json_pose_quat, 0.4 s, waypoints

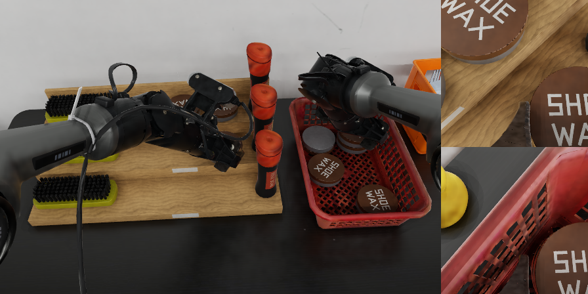R 492 -219 41, 33 -46 -82, -79 -61 2, 75. L 432 41 81, 45 -43 -79, -70 -71 -1, 65. Camera 0 34 569, 66 2 -75, -3 -100 -4
{"right": {"position": [0.492, -0.219, 0.041], "rotation": [0.140, 0.860, -0.416, 0.261], "gripper": 0.075}, "left": {"position": [0.432, 0.041, 0.081], "rotation": [0.121, 0.874, -0.358, 0.304], "gripper": 0.065}}

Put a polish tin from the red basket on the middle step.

{"right": {"position": [0.491, -0.219, 0.038], "rotation": [0.137, 0.862, -0.415, 0.257], "gripper": 0.074}, "left": {"position": [0.448, 0.039, 0.076], "rotation": [0.126, 0.878, -0.339, 0.314], "gripper": 0.055}}
